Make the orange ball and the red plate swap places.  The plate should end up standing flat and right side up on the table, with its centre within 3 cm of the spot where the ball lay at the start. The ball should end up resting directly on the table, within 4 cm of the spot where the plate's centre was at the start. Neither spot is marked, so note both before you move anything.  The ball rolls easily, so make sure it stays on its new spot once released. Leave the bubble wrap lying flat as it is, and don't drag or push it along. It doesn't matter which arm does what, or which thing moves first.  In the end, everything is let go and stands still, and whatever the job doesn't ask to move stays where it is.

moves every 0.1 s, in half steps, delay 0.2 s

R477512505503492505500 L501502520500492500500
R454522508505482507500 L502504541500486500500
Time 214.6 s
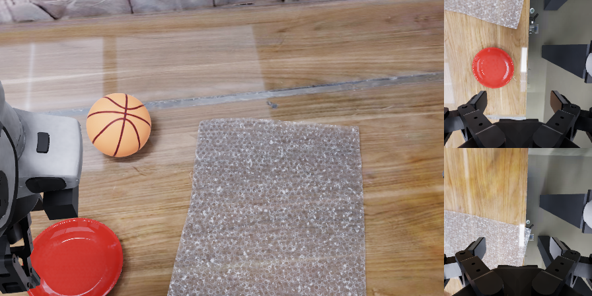C555 R575650333501600500513499401085e590564216 L449648319500600500513500401085e464563201

R430536512507472511492 L504506569498476502500
R414548510508466515492 L507512590498468502500
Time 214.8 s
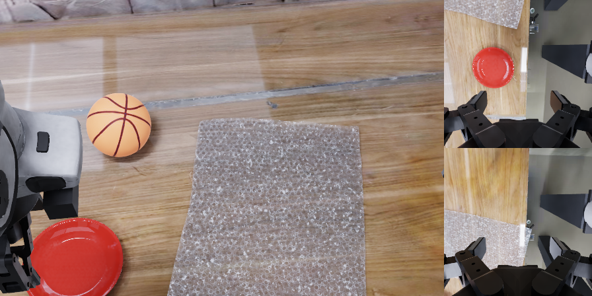C555 R573650334500600501516501401085e590564216 L449647320499600501515501401085e464563202

R414554510506466515494 L508516598496468501500
R414556510506466515495 L509518604496466499500
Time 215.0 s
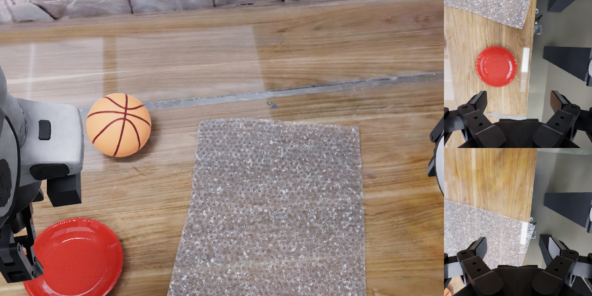C555 R567652335496600504523505403077e592563217 L450647324499600501521502402085e464561206

R413556512506464515495 L507520610496462499500
R420552511506466515495 L506518602496464499500
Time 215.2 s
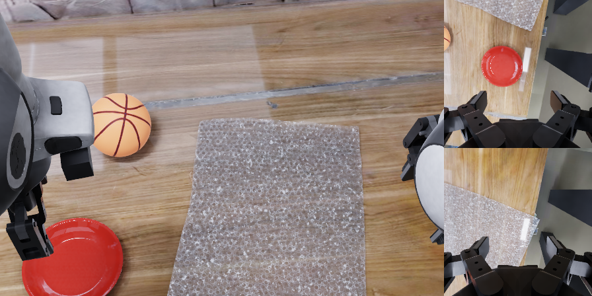C555 R561655336493600506531508405077e593563219 L450648330498600501529501404085e464559213

R420552511506464515495 L507518606496464499494
R420554511508464515495 L507518608496464497494
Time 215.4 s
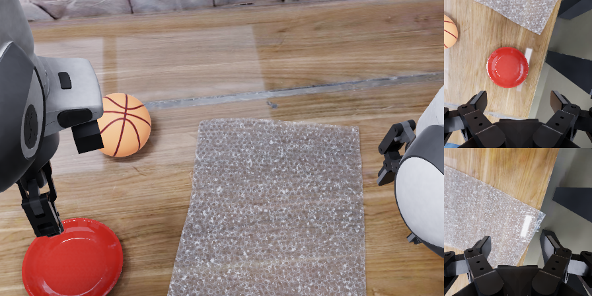C555 R554658337489599507538511408072e594561222 L451648337497600500537501407085e464557221

R426550512506466515500 L508518602496466497500
R426552510506466515500 L507522606496464497500
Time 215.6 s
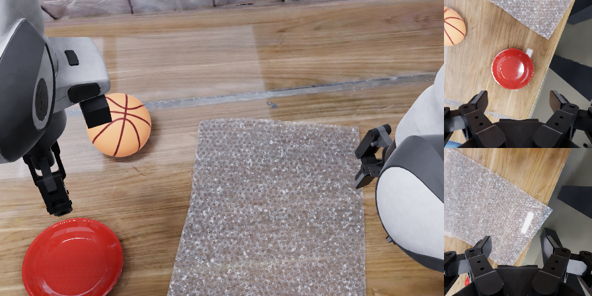C555 R549661338485598509546515412066e595560226 L451649343497600499545501410079e463556228

R424552511506464515500 L507524608498462498500
R428550512506466515500 L508524602498464500500
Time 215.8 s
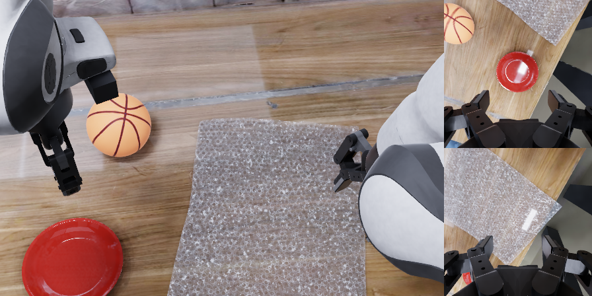C555 R543664339480598510552519417066e595559230 L452650350497600498552500414079e463556235

R426552512506466515491 L508528604498464500500
R423554513508464515491 L505530608498464500500
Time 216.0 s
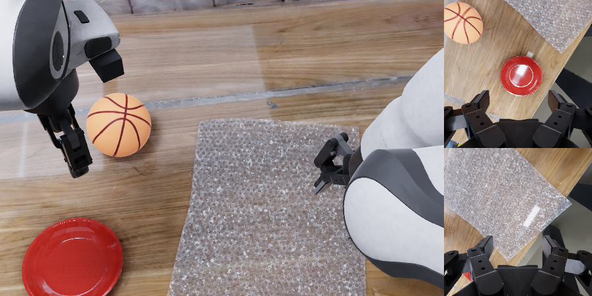C555 R537666340476596510558523422066e595558234 L452651356498600498559500419079e462556242

R429550514508466513494 L504530602498466502500
R425552516508464513496 L502534603498466502500
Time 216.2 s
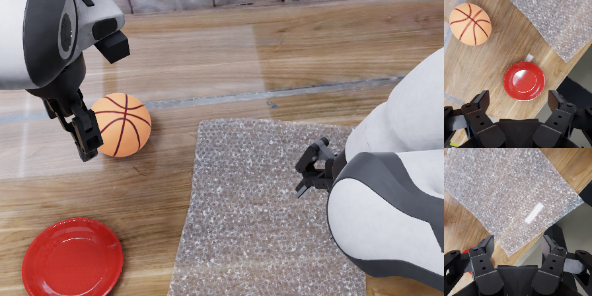C555 R532669340471595510564527428057e595557239 L453653363498600498566499425079e461557249

R420552521508462513500 L500538603497466504500
R426546522509466511500 L499534591497472504500
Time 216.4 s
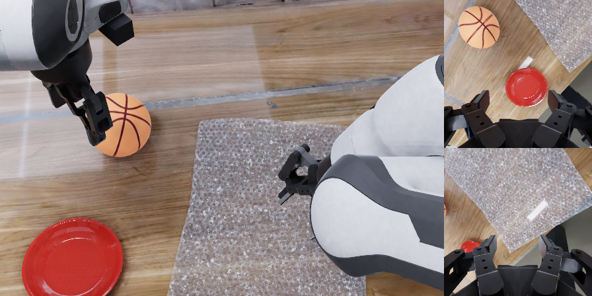C555 R526672340466594510568531434057e594556244 L454654369499600497572499430079e460558256

R424550526509466511495 L501538591495472503500
R419552527510464512495 L503540591495470503500
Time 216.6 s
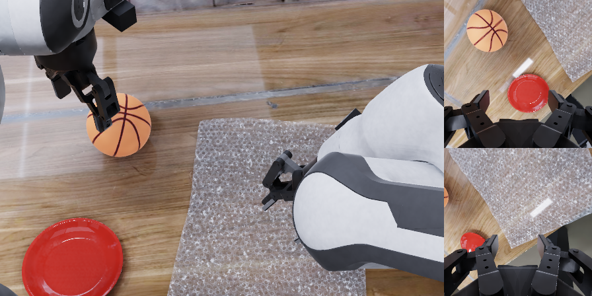C555 R521675341462592509572536441053e591556249 L454657376499600497577499436079e459560262

R428548526509468509500 L505538579495474503500
R423552530511466510496 L505542579495474503500
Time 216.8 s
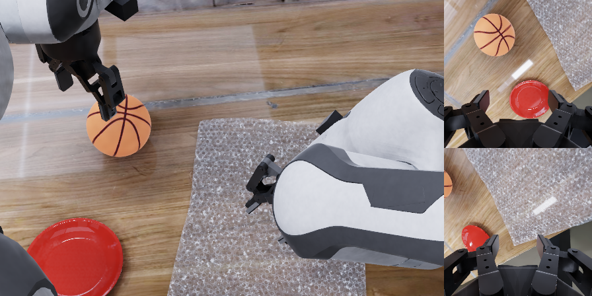C555 R515677342457590507575540448048e588556255 L454659381499600497581499442079e458562268

R419554531511464510500 L505546577493472503500
R425550530511468510500 L504544571493474503500
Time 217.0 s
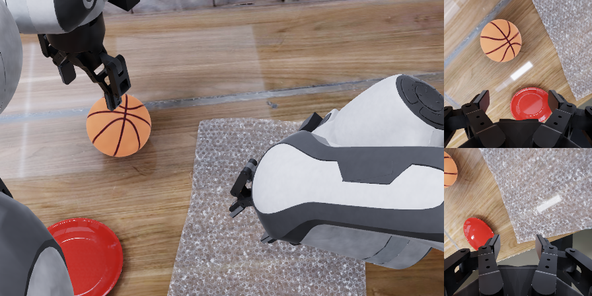C555 R510680342454588505578544455047e584556259 L455662387499600497585499447079e458565273

R421554529511466510495 L502546571495476503500
R415556526510464512495 L500548571495476503500
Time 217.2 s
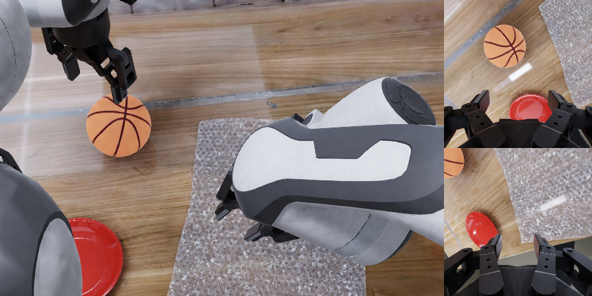C555 R504682344450587505580548463044e578557263 L455664392499600496588499452079e457568278

R418552525509466511500 L499546564495478503500
R414556524509464511495 L500544561495478505500
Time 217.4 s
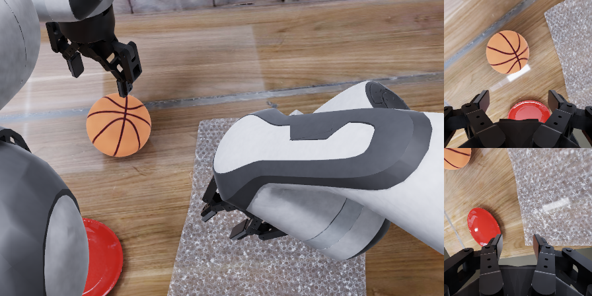C555 R499685345448585503581551471039e573558267 L456667396500600496590499457079e457571283

R410560524508464513495 L498542558495480505500
R408560519508466513500 L498538554495480505500
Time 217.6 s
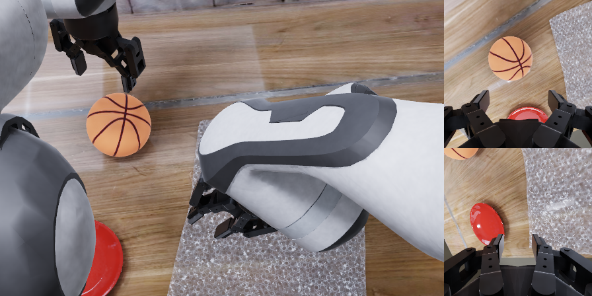C555 R494688346445583501581554479037e568560270 L456670400500600496592498462079e457574287

R409564517508466513500 L499536552495482505500
R409568517508466513500 L497534548495484505500
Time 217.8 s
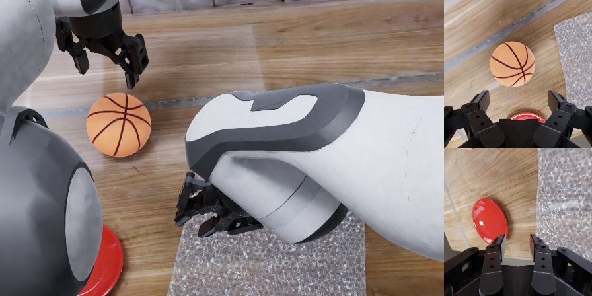C555 R488691347442581498581557487033e562562274 L456673404500600495594498466079e457577291

R411568516508466513500 L498532546495484505500
R435554517507476511500 L497524534495488503500
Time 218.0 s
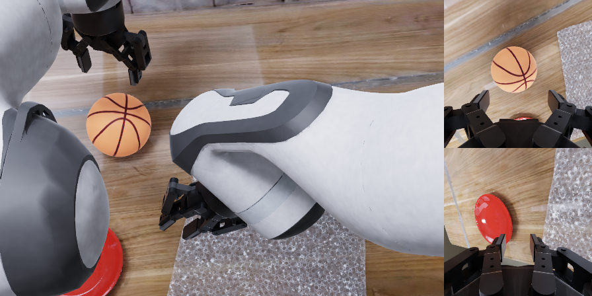C555 R482695347440580495580560495033e557565277 L457675407500600495595498470079e457580294

R446552513505480511500 L496522528497490504500
R452548507505484511500 L497518524497492504500
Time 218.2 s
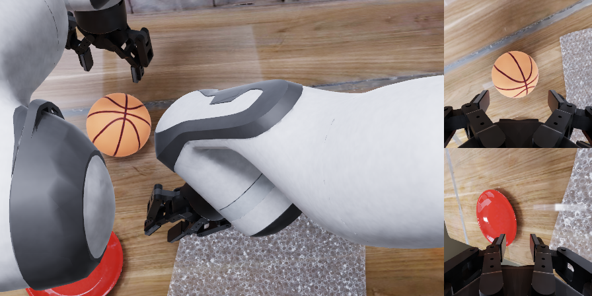C555 R476698348439579492579561502033e553568280 L457677409500600494596499473079e457583296

R455546504503484510500 L497516520497492504500
R459542502503486508500 L497514518495492503500
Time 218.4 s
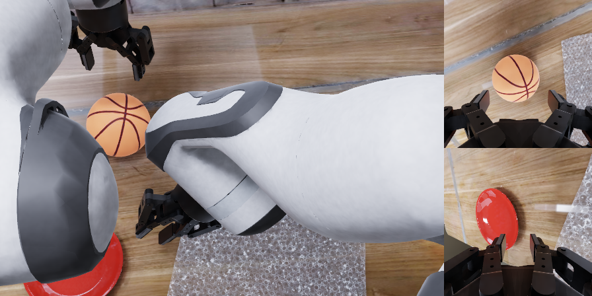C555 R474701348438578491578563506033e550570282 L457678411500600495597499474079e457585298

R463538503503488508500 L498514516495492503500
R471530504501490506500 L498512514497494504500
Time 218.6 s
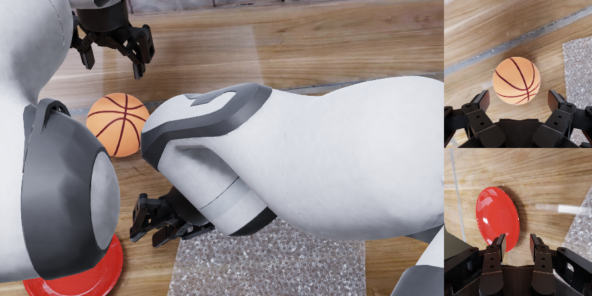C555 R471704348437577489577564509033e548572284 L457679412500600494597499475079e457586299

R475526505501492506500 L498512512497494504500
R477522505501492506500 L499512510497496504500
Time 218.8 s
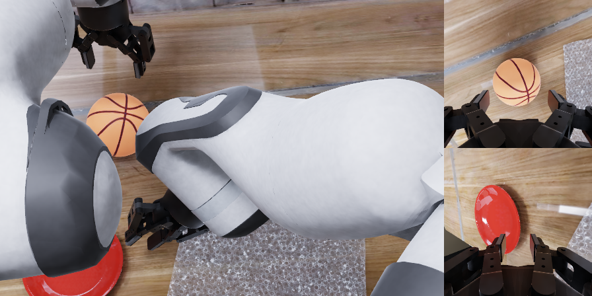C555 R469706347437577488576564512033e546574285 L457679413500600494597499477079e457587300

R477522503501492506500 L499512510497494504500
R478522501499492508500 L499514510495494503500
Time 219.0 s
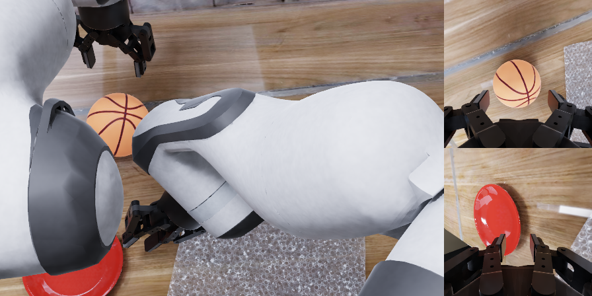C555 R468707347437577488576564513033e545575286 L457679414500600494597499477079e457588300

R478524501499492508500 L497514510495494503500
R482520501499494506500 L497512510497496504500
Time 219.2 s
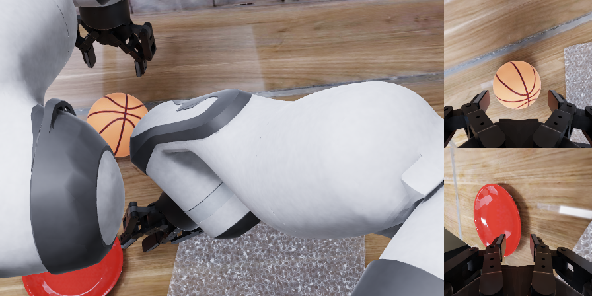C555 R467708347437576487575565514033e544575286 L457680414500600494598499478079e457588301

R485516504499496506500 L497510508
R487512504 L497508504
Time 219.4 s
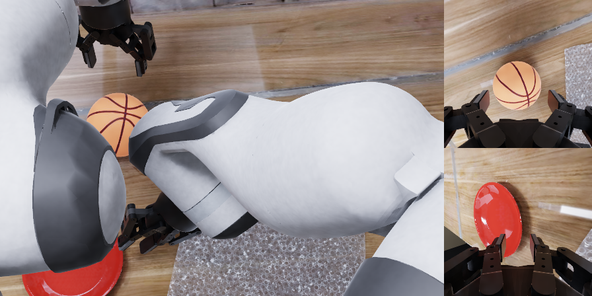C555 R467709347436576486574565515033e544576287 L457680415500600494598499478079e457589301

R490510503 L497506504
R490508503 L497506504
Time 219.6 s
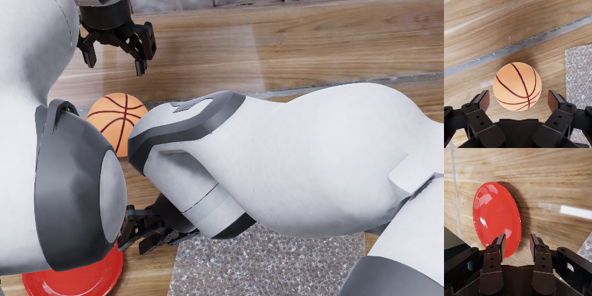C555 R466709347436576486574565516033e543577287 L457681415500600494598499478079e457589302

R492508503 L497506504
R492508503 L498508502
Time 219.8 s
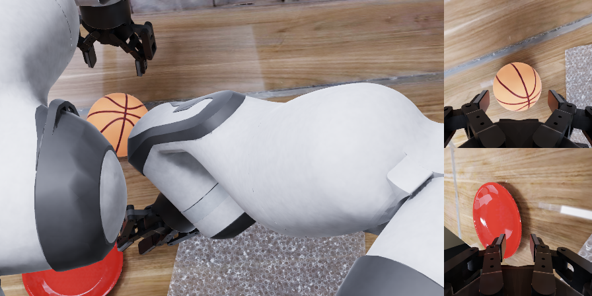C555 R466710347436576486574565516033e543577287 L457680415500600494598499478079e457589302

R492508503 L498508502
R492508501 L498508502
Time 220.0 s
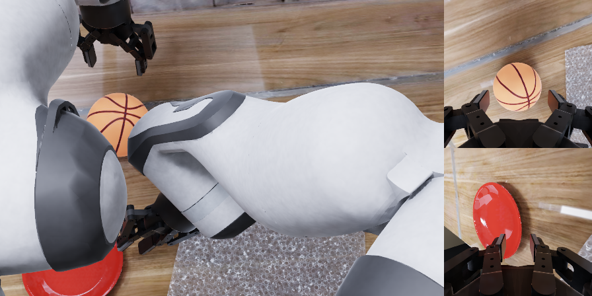C555 R466709347436576486574565516033e543577287 L457680415500600494598499479079e457590302

R490508501 L498506502
R492508501 L498504500
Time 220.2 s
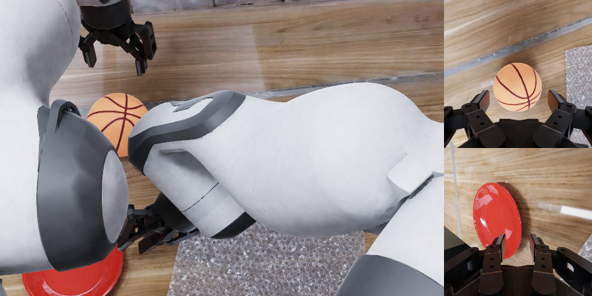C555 R466709347436575486574566516033e543577288 L457681415499600494598499479079e458590302

R494508501 L498504500
R494506501 L498504500
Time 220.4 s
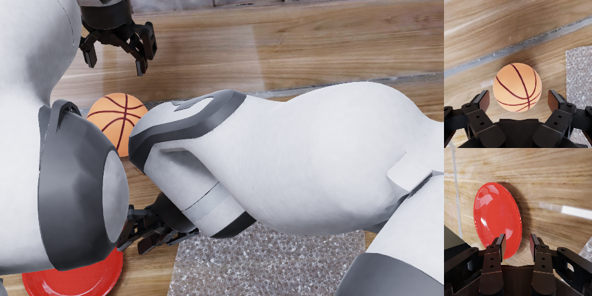C555 R466710347436575486573566516033e543577288 L457681415499600494598499479079e458590302

R494506501 L498504500
R494504501 L496504499
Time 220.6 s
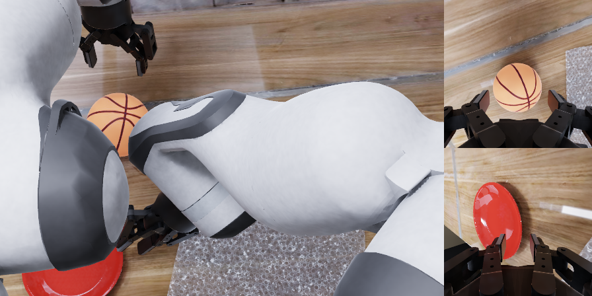C555 R466710347436575486573566516033e543577288 L457681415499600494598499479079e458590302

R494504501 L496504499
R494506501 L496504499
R494506501 L498504500
R494506501 L498504500
R496506501
R496504501
R496504501
